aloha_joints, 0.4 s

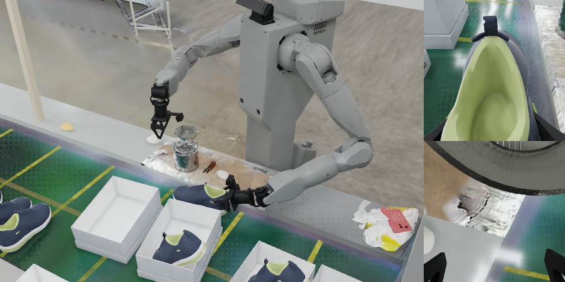R joints -24 -55 41 115 35 3 91, 464 -239 171, 4 2 -100, 68 73 4, 89. L joints -21 33 -10 -102 14 -1 38, 421 171 41, 55 -77 -34, -81 -58 1, 64. Camera 1258 1398 1351, -45 -69 -56, -84 55 0
[-0.369, 0.575, -0.178, -1.777, 0.252, -0.011, 0.659, 0.71, -0.427, -0.953, 0.713, 2.003, 0.603, 0.058, 1.592, 0.99]

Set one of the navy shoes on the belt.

[-0.363, 0.568, -0.181, -1.770, 0.248, -0.014, 0.653, 0.26, -0.427, -0.953, 0.713, 2.003, 0.603, 0.058, 1.592, 0.99]
